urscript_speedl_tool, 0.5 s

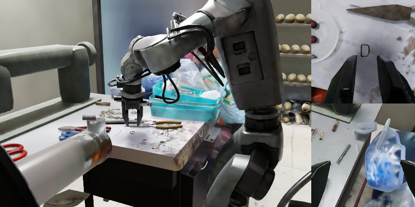R 58 92 1165, -81 59 1, 2 1 100, 82. L -62 277 762, -1 97 25, 100 0 7, 23. Camera 311, 0 28 96, 100 0 0

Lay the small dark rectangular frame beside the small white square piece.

speedl(in_tool([0.000, 0.000, 0.000, 0.00, 0.00, 0.00]), a=5) # right
rq_move(0) # right
speedl(in_tool([-0.004, -0.003, 0.021, 0.00, 0.00, 0.00]), a=5) # left
rq_move(183) # left
